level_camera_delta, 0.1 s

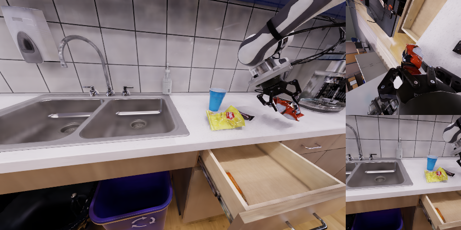R 509 162 446, 51 73 -46, -55 68 49, 63. Camera 441, 2 46 89, 100 -5 0

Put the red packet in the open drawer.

R463490465502485510500
